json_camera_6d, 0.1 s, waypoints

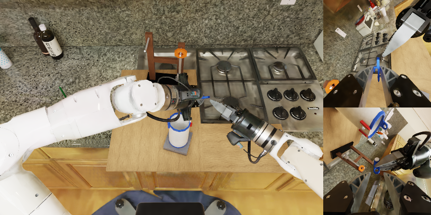R 178 -20 754, -76 -54 36, -42 -1 -91, 36. L 132 -35 771, 70 -2 72, 10 99 -7, 13. Camera 877, -3 -57 -82
{"right": {"position": [0.178, -0.020, 0.754], "rotation": [-0.496, 0.839, 0.224, -0.420, -0.006, -0.907], "gripper": 0.036}, "left": {"position": [0.132, -0.035, 0.771], "rotation": [0.711, -0.118, -0.693, 0.098, 0.993, -0.068], "gripper": 0.013}}

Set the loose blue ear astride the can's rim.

{"right": {"position": [0.165, -0.028, 0.760], "rotation": [-0.492, 0.841, 0.224, -0.410, 0.003, -0.912], "gripper": 0.035}, "left": {"position": [0.132, -0.035, 0.771], "rotation": [0.710, -0.119, -0.694, 0.099, 0.993, -0.069], "gripper": 0.000}}
